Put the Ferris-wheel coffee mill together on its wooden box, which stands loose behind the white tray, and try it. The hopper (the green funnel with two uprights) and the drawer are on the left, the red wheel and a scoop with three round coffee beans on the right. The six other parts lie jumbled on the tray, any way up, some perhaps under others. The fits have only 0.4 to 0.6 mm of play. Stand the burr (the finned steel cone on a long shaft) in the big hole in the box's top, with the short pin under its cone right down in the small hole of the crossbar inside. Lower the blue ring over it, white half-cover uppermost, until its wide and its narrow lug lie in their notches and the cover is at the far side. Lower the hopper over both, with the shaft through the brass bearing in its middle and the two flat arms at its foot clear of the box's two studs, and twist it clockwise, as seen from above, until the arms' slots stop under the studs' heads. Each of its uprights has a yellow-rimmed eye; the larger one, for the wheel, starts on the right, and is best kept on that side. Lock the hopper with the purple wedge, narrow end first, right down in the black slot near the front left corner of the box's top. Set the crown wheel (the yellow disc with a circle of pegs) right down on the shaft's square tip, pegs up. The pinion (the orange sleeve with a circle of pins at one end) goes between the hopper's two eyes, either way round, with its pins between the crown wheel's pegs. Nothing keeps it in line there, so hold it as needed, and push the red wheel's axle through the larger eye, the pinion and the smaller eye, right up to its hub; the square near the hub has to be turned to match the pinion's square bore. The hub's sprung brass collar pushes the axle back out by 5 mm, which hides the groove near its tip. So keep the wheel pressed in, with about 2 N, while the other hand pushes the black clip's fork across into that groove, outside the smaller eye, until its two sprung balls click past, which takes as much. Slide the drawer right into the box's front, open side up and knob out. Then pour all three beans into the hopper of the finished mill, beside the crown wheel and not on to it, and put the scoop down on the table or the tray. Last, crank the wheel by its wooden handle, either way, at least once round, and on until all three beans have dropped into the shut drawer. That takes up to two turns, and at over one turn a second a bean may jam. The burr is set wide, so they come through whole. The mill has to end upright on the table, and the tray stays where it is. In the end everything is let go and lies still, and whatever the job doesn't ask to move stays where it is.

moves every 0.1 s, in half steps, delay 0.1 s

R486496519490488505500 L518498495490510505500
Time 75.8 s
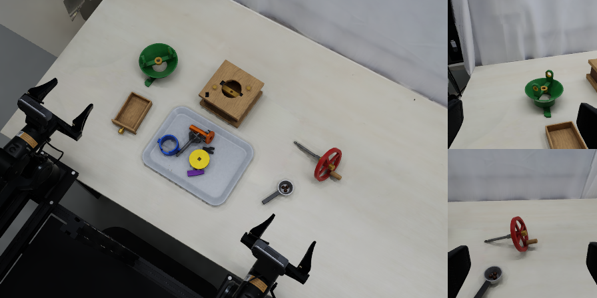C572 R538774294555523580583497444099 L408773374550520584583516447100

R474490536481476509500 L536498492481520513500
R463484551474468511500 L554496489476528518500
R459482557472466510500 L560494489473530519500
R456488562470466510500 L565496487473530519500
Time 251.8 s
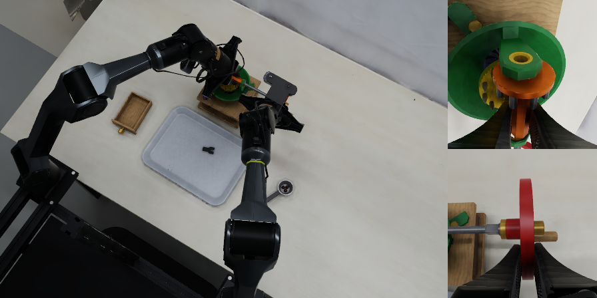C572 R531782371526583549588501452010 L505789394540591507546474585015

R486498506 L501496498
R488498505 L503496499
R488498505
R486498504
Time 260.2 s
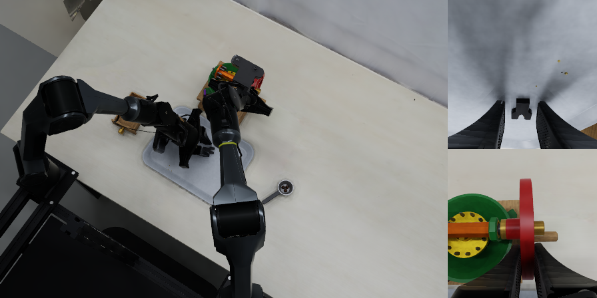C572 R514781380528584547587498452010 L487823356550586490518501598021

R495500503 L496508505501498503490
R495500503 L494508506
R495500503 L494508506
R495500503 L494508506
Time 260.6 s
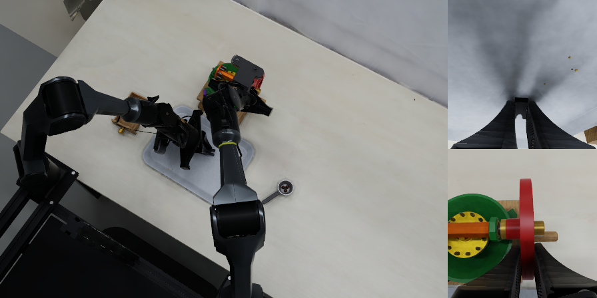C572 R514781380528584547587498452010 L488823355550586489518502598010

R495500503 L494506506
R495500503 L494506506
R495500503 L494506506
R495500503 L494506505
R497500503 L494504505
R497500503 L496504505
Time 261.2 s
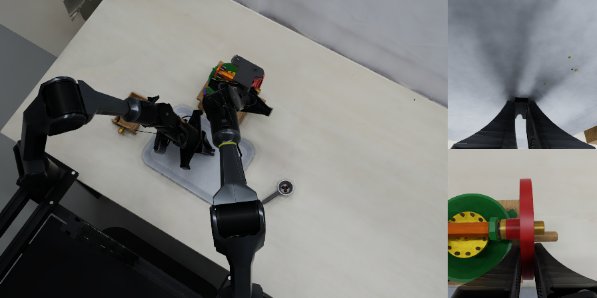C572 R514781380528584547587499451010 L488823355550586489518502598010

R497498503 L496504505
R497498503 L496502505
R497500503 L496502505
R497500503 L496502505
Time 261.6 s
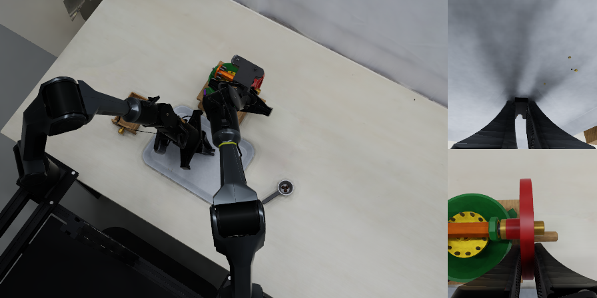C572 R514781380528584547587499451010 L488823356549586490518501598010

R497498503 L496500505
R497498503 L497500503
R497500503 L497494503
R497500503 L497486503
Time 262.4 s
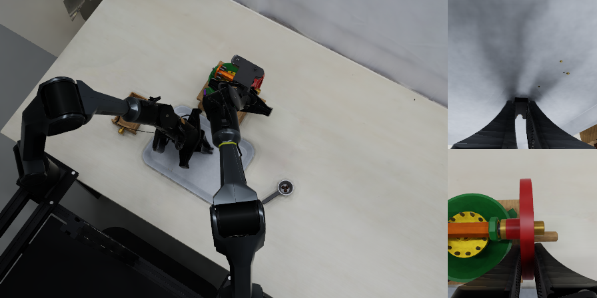C572 R514781380527584547587499451010 L486822357547588492518500598010

R497498503 L508454496497502495491
R497500503 L510454495497502495491
R497498503 L510452495498502493491
R497498503 L510450495498500493491
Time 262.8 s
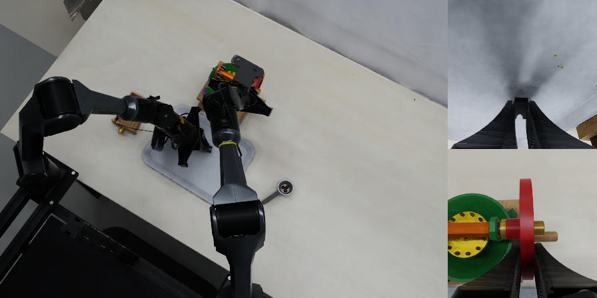C572 R514781380527584547587499451010 L486820357546588492518500598010

R497500503 L510448495496500492491
R497500503 L510454495495500494491
R497498503 L510460495497502495491
R497498503 L509466497497502495491
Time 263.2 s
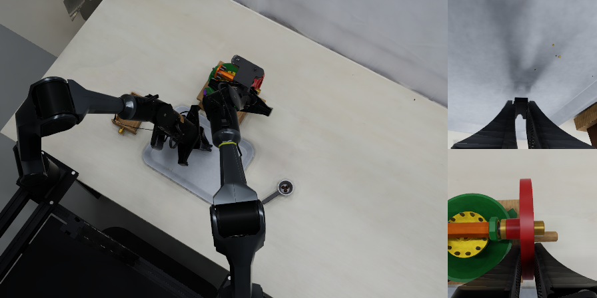C572 R514781380527584547587499451010 L486817357546588492518500598010

R497498503 L508468496498502493491
R497500503 L508468494498502493491
R497498503 L508468494498502493491
R497498503 L508476496
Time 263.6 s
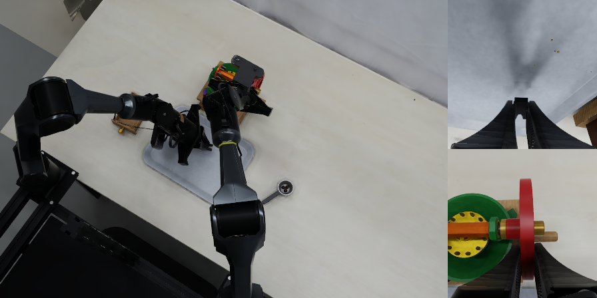C572 R514781380527584547587499451010 L486816357547588491518500598010

R497498503 L505484497
R497500503 L503492499
R497498503 L502496501
R497498503
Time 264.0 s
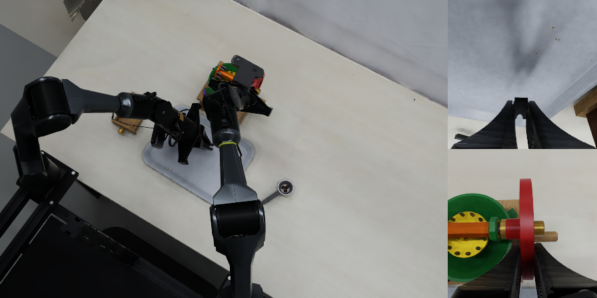C572 R514781380527584547587499451010 L487813356549587490519500598010

R497500503
R497500503
R497498503
R499498502
hold
R502498501
R503498499
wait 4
R502498501
R500498500
R499498502
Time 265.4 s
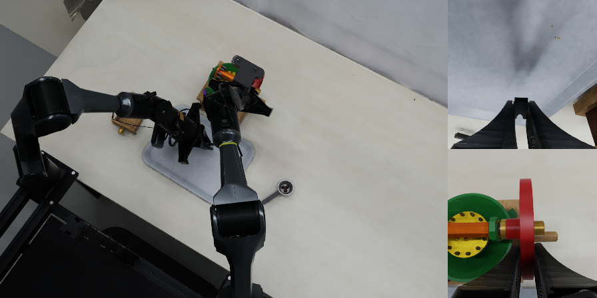C572 R514782380527584547587499451010 L487813357549587491519500598010

R497498501
R497498501
R495498503
R495498503
R494498505
R492498504
R492498504
R490498505
R490498505
R490498505
R487496507
R487498507
R487498507
R487498509
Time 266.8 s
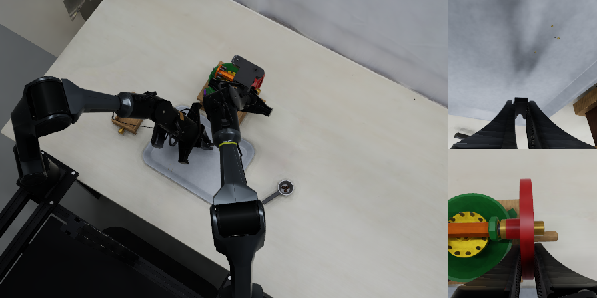C572 R514781380527584547587499451010 L487813357549587491519500598010

R485498508
R485498508
R484498510
R482500509
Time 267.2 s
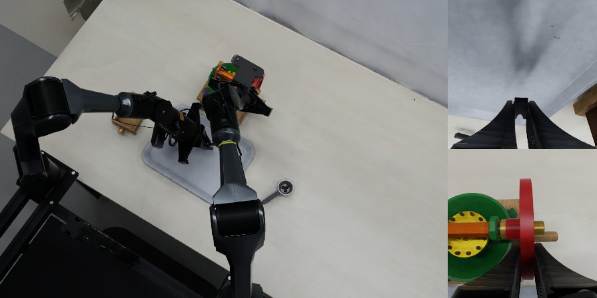C572 R514781380528584546587499451010 L487813357549587491519500598010

R482500509
R482500511
R480500511
R480498511
R482500511
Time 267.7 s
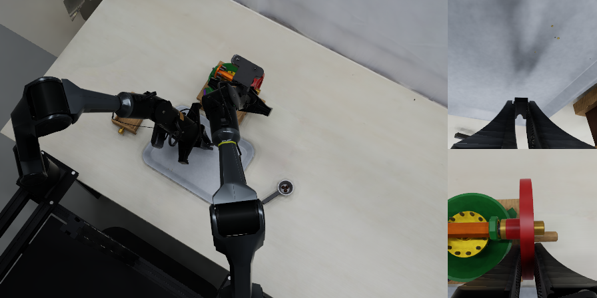C572 R514781380528584546587498450010 L487813357549587491519500598010

R482500511
R482500511
R482500511
R482500511
R482500511
R482500511
R480500511
R479500512
R479500512
R477500514
R477500514
R477500514
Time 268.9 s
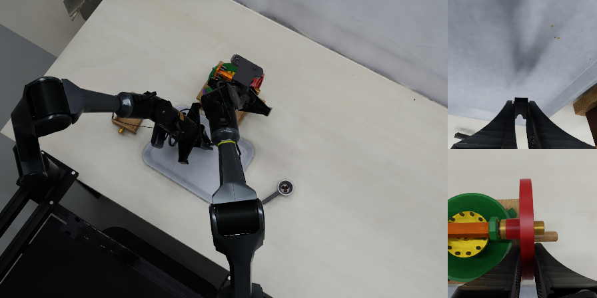C572 R514781380528584546587498450010 L487813357549587491519500598010

R477500514 L497498501
R476500516 L497498503504502501491
R477500514 L486488517515508498491
R477500514 L476480530524514497491
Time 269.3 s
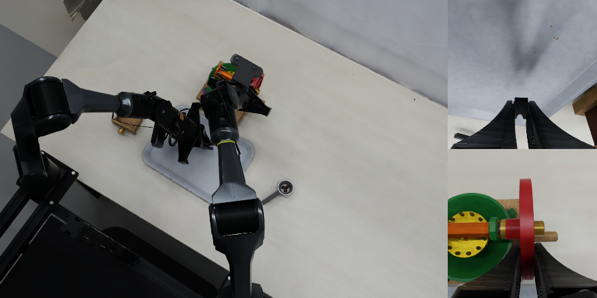C572 R513781380528585545586498450010 L487813357549587491519500598010

R477500514 L466470542534520498491
R477500514 L459468550540524498491
R477500514 L458464554547528498491
R477500514 L458462554547528496491
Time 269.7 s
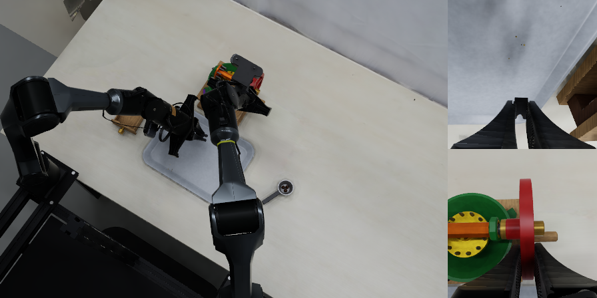C572 R513781380528585545586498450010 L482808363549587499530484594010

R477500514 L461462553547528498491
R477500514 L461462551547528498491
R477500514 L471464552549528498491
R477500514 L481468555549528498491
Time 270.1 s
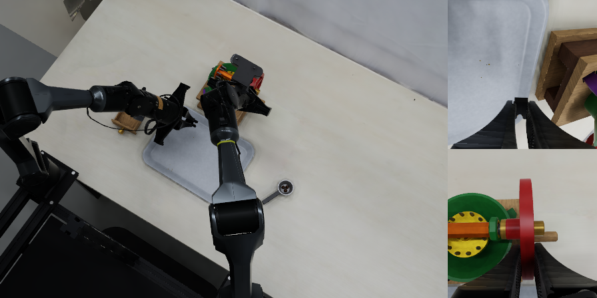C572 R513781380528585545586498450010 L476802371551585512543463582010

R477500514 L494470559549528498491
R477500514 L502470561549528498491
R476500516 L505470558549528498491
R477500514 L508466557549528498491
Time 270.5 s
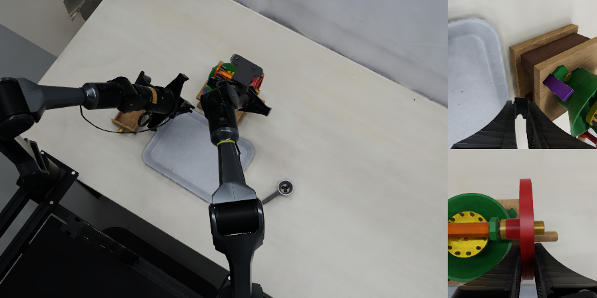C572 R513781380528585545586498450010 L475798380553581524554445564010

R477500514 L511464554549530498491
R477500514 L511462552549530498491
R477500514 L512458548549530498491
R477500514 L516458545548530500491
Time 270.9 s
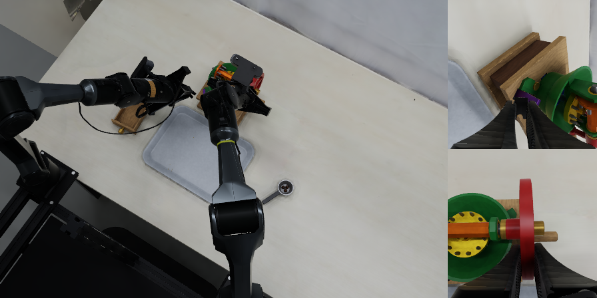C572 R513781380528585545586498450010 L475794388557574534563433540010

R477500514 L517456541548530500491
R477500514 L517454539548530500491
R477500514 L518452537548530500491
R477502514 L519452533548530500491
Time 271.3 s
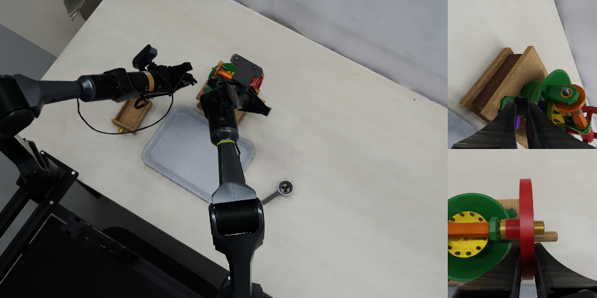C572 R513781380528585545586498450010 L477789395562567541568428514010

R477500514 L516462522536522499491
R477500514 L516464517532520497491
R477500514 L514466517530520499491
R477500514 L514466517530520499491
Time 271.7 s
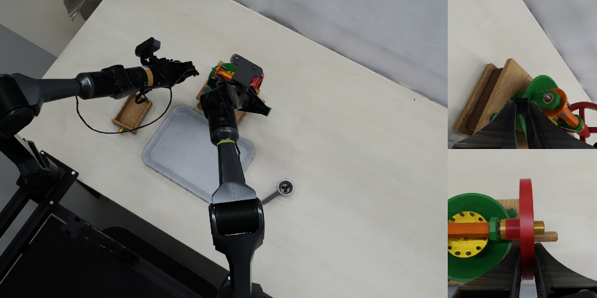C572 R513781380528585545586498450010 L478785398566561545570429493010

R477500514 L514470510523516499491
R477500514 L514472509520514496491
R477500514 L512472508521514498491
R477500514 L514470509525516499491
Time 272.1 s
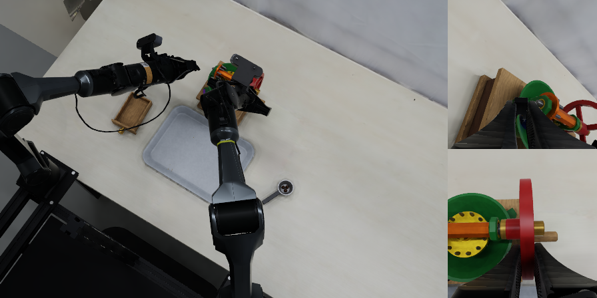C572 R513781380528585545586498450010 L479783400568557546570431480010

R477500514 L514470509525518499491
R477500514 L513474506520514498491
R477500514 L511478504514510496491
R477500514 L509484499508506494491
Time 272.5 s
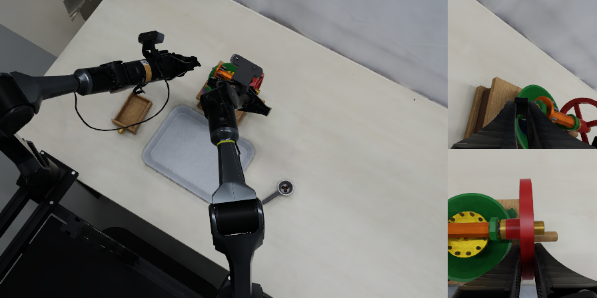C572 R513781380528585545586498450010 L480781402571553546570435468010

R477500514 L509486499506504495491
R477500514 L507488498504504495491
R477500514 L507490498504502495491
R477500514 L506490500
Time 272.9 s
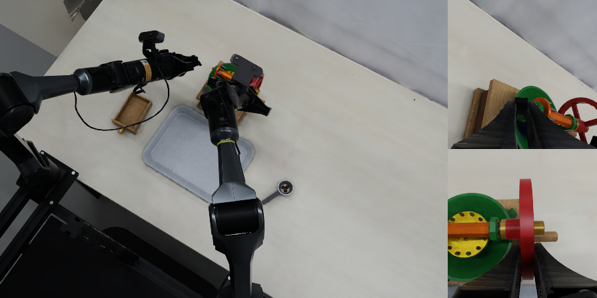C572 R513781380528585545586498450010 L480780402572552546569435466010

R477500514 L503494499
R477500514
R477500514
R477500514
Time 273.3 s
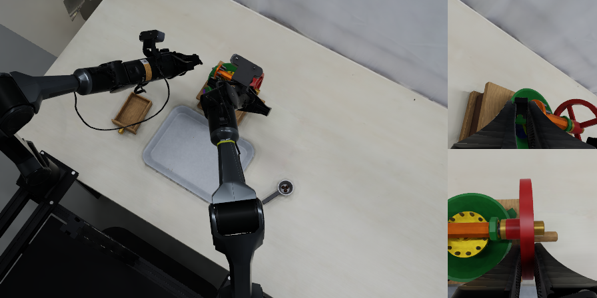C572 R513781380528585545586498450010 L481779402573550547567435465010

R477500514
R477500514 L503490503511510504491
R477500514 L506480508525518506491
R477500514 L510472509537526507491
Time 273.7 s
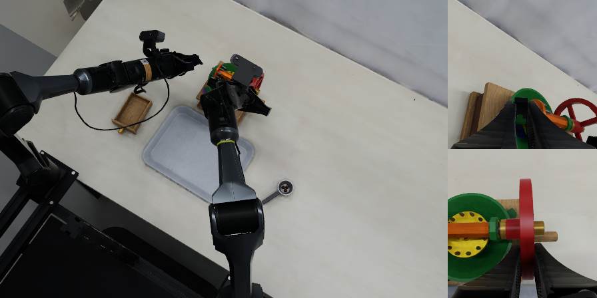C572 R513781380528585545586498450010 L481778402573550546567437462010

R477500514 L512466510542528507491
R477500514 L512466508544528507491
R477500514 L513466506544530507491
R477500514 L511466504544530507491
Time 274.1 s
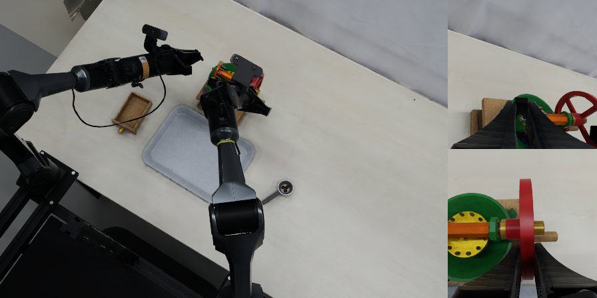C572 R513781380528585545586498450010 L482774403579543544562449440010

R477500514 L512468502544530507491
R479500514 L511472497544530507491
R477500514 L510474495543530509491
R477500514 L508476494543530509491
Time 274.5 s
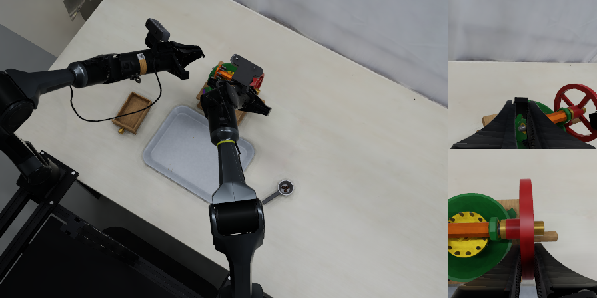C572 R513781380528585545586498450010 L483770402584536540551468420010

R477500514 L507480492543530509491
R477500514 L505482489541530509491
R477500514 L506484487541530509491
R477500514 L505486485541532509491
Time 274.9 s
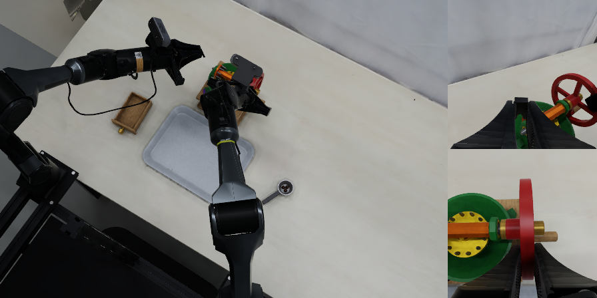C572 R513781380528585545586498450010 L484768401589532533538490408010

R477500514 L503488484541532510491
R477500514 L499494483541532510491
R477500514 L497498482539532510491
R477500514 L496500480539532510491
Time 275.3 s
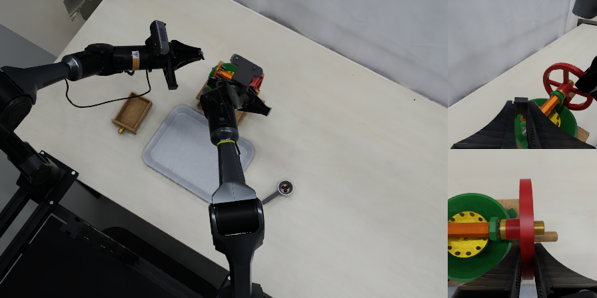C572 R513781380528585545586498450010 L484766397592531523520512403010

R477500514 L494504479539532510491
R477500514 L501512484536534511491
R477500514 L505520489536534511491
R477500514 L514530494536534511491
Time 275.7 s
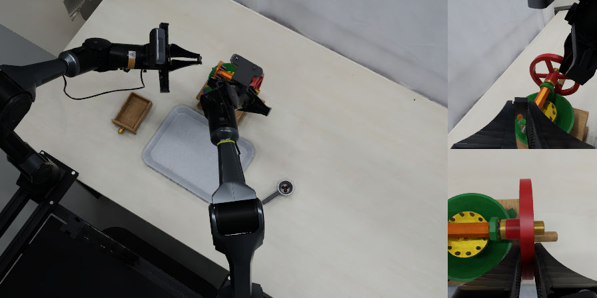C572 R513781380529585545586498450010 L483766394594531511500534406010

R477500514 L519540500534534511491
R477500514 L520546502535534509491
R477500514 L518550503533534508491
R477500514 L516550503531534508491
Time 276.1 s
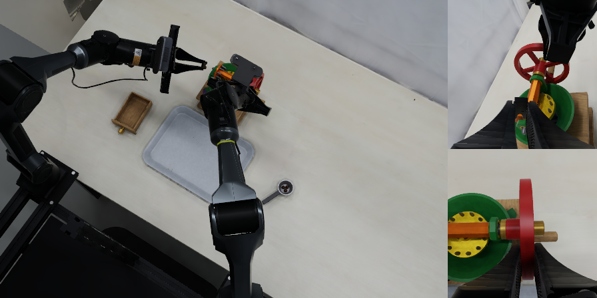C572 R513781380529585545586498450010 L485772393594535499480551417010

R477500514 L513548504527530506491
R477500514 L510538503519522506491
R477500514 L508532509513514504491
R477500514 L507526513508508502491
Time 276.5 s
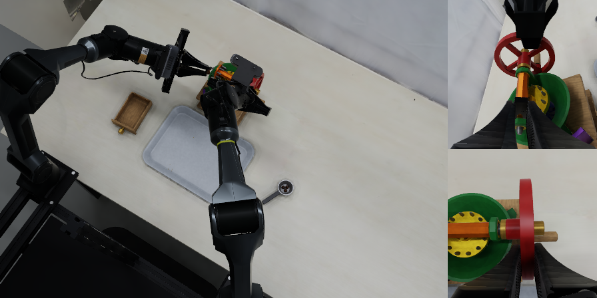C572 R513781380529585545586498450010 L487778393592538489466562429010

R477500514 L506524514504504501491
R479500514 L506522514501502503491
R477500514 L505520512
R477500514 L504518514
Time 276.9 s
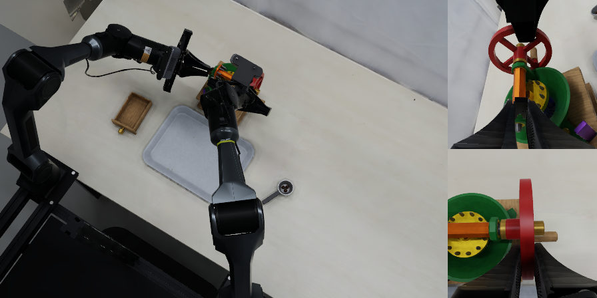C572 R513781380529585545586498450010 L488781394591538487463564433010

R477500514 L505518516
R477500514 L504516514
R477500514 L503514511
R477500514 L501510509
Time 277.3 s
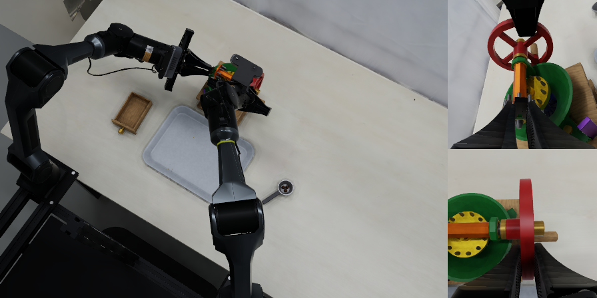C572 R513781380529585545586498450010 L489783395591539487463564433010

R477500514 L502510507
R477500514 L502510507
R477500514 L502510507
R477500514 L500510506
R477500514 L500510506
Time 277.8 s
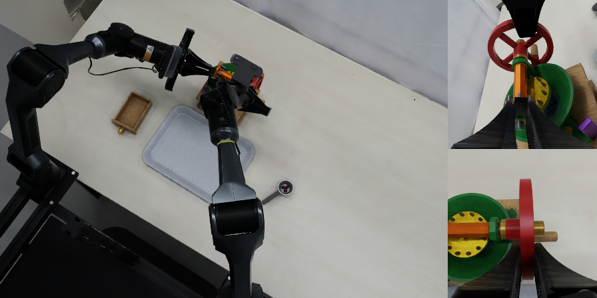C572 R513781380529585545586498450010 L489783395591538486463564433010

R477500514 L500510506
R477500514 L498510506
R477500514 L498508506
R477500514 L498508506
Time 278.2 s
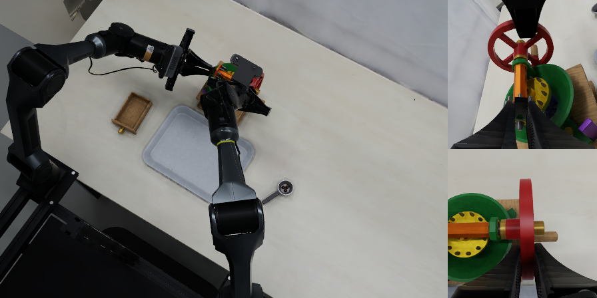C572 R513781380529585545586498450010 L489783395591538485463564433010

R477500514 L498508506
R477500514 L499506504
R477500514 L496508505
R477500514 L494510506501500503491
R477500514 L494510506
R477500514 L496510507
R477500514 L496510507
R477500514 L496510507
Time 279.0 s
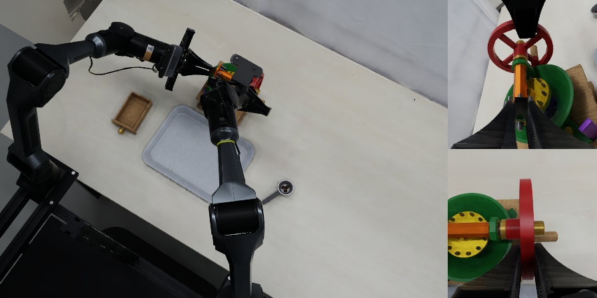C572 R513781380529585545586498450010 L489783395591538485462564433010

R477502514 L496510507
R477500514 L496510507
R477500514 L496510507
R477500514 L496510507
R477500514 L496510507
R477500514 L496510507
R477500514 L496510507
R477502514 L496510507
R477500514 L496510507
R477500514 L496510507
R477500514 L496510507
R477500514 L496510507
R477500514 L496510507
R477500514 L496510507
R479502512 L496510507
R482502511 L496510507
R482504509 L496510507
R486504506 L496510507
R485504508 L496510507
R485504508 L496510507
R485502508 L496510507
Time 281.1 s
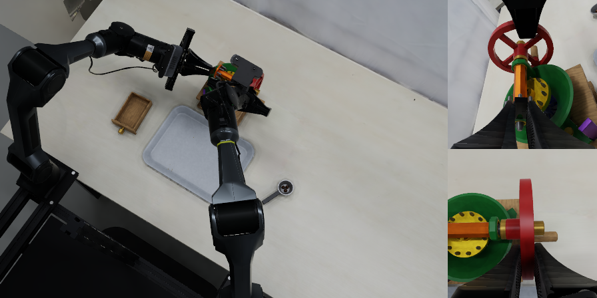C572 R513781380528584546586498449010 L489783395591538485462564433010

R485502508 L496510507
R485502508 L496510507
R485502508 L495510509
R485502508 L496510507
R485502508 L496510507
R487502507 L496510507
R489504503 L496510507
R492504500 L495510509
R499502491 L496510507
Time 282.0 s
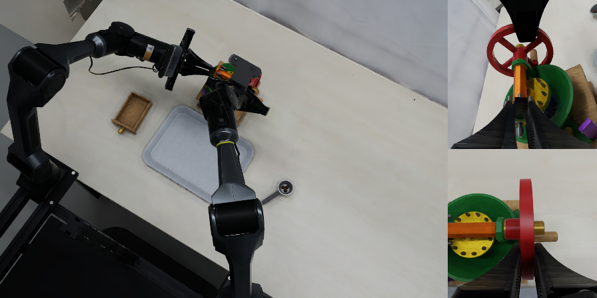C572 R512782381527584548587500451010 L489783395591538484462564433010

R503502490 L496508507
R503502490 L496508507
R503502490 L496508507
R503502490 L496510507
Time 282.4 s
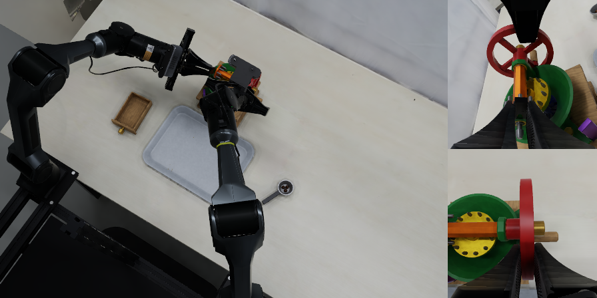C572 R512782381526583549587501452010 L489783395591538484462564433010

R503502490 L496508507
R503502490 L496508507
R502502492 L495508509
R502502492 L495508509
R502502492 L495508509
R502502492 L495508509
R502502494 L495508509
R502502494 L495508509
R502500494 L495508509
R502500494 L495508509
R501502496 L495508509
R501502496 L495508509
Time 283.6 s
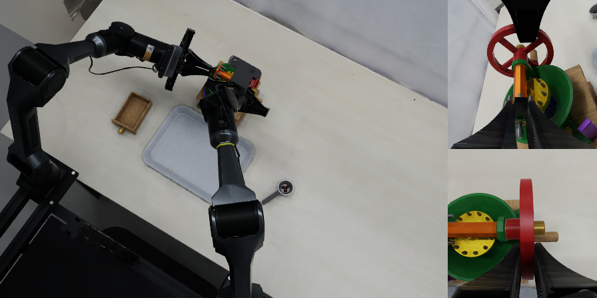C572 R512782380527583549587501451010 L489783395591538484462564433010

L495508509
L495508509
R500500500 L495508509
R497500501 L495508509
R496498505 L495508509
R495498509 L495508509
R495498509 L495508509
R496500507 L496508507
R496500507 L496508507
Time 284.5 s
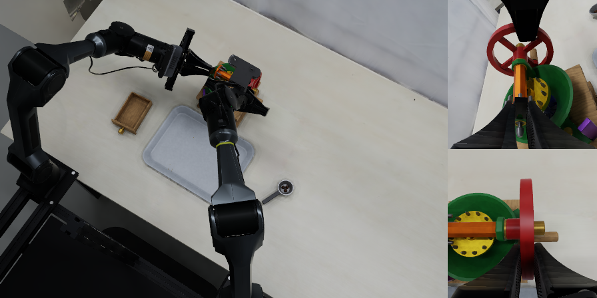C572 R512782380527584548587500451010 L489783395591538484462564433010

R496500507 L498508508
R496500505 L498508508
R496500505 L498508508
R496500505 L498506508
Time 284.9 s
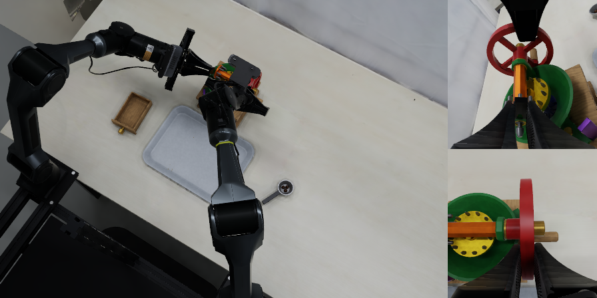C572 R512781380527584547587499451010 L489783395591538484462564433010

R496500505 L498506508
R496500505 L498508508
R496500505 L496508507
R496500505 L496508507
R496500505 L498508508
R497500503 L498508508
R497500503 L496508507
R497500503 L496506507
R497500503 L498506508
R497500503 L498508508
R497500503 L498508508
R497500503 L498506508
R497500503 L498506508
L496508507
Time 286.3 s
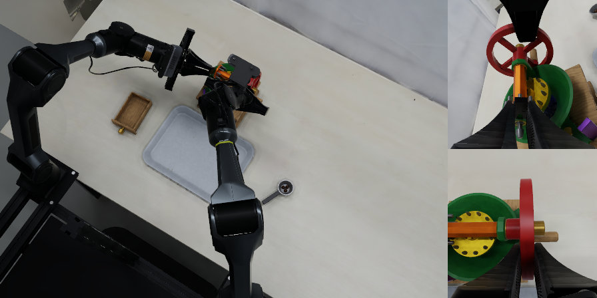C572 R512781381527584547587499451010 L489783395591538484462564433010

L498506508
L498508508
L497502503
L496498499
L494500500
L492500504
L494504506
L495508509
L496508511
L498510512
L496510511
L496510511
L496510511
L496510511
L496510511
L496510511
L496510511
L496510511
L496504505
L496498501
L495496496
L494492494
L491492495
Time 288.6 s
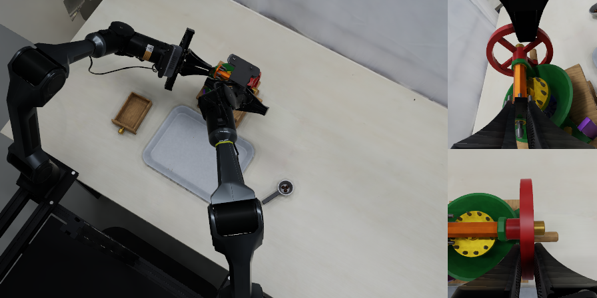C572 R512781381527584547587499451010 L489783395591538485462564433010

L491492495
L492492493
L500480479497508495491
L501478477497508495491
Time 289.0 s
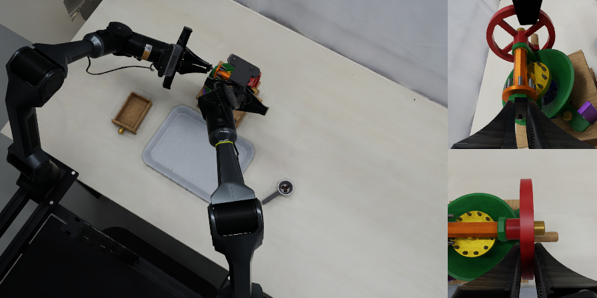C572 R512781381527584547587499451010 L487785398590542490463564432010

L501478477497508495491
L501478477497508495491
L501478477497508495491
L503480478497508495491
L505480478497508495491
L505482483497506495491
L505484491
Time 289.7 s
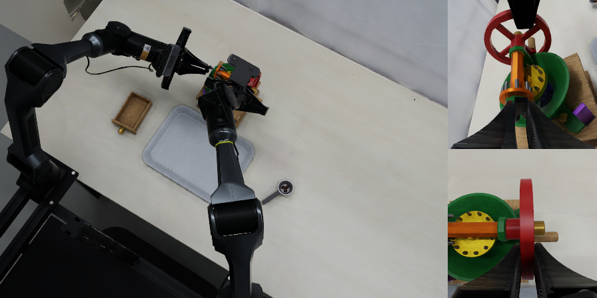C572 R512781381527584547587499451010 L486784396590541487462563432010

L504490495
L503494499
L503496499
L502498501
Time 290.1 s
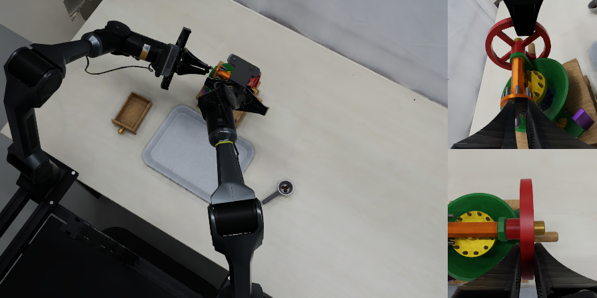C572 R512781381527584547587499451010 L486783396591540486462563432010

L502498501
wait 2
L506500500
L508502500501502498491
L510504501
L509506505
L508510507
